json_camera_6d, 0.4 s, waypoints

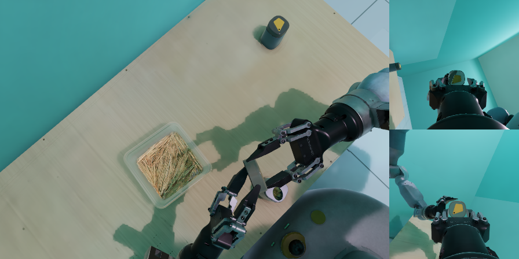R 101 70 441, -86 44 -24, -38 -89 -26, 53. L 91 78 444, 46 -85 -26, 0 29 -96, 73. Camera 756, 0 -19 -98
{"right": {"position": [0.101, 0.070, 0.441], "rotation": [0.328, 0.136, -0.935, -0.382, -0.886, -0.263], "gripper": 0.053}, "left": {"position": [0.091, 0.078, 0.444], "rotation": [-0.890, -0.435, -0.133, 0.002, 0.289, -0.957], "gripper": 0.073}}

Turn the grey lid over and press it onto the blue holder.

{"right": {"position": [0.122, 0.064, 0.448], "rotation": [0.282, 0.157, -0.946, -0.412, -0.871, -0.267], "gripper": 0.030}, "left": {"position": [0.081, 0.102, 0.454], "rotation": [-0.880, -0.443, -0.169, 0.040, 0.286, -0.957], "gripper": 0.074}}
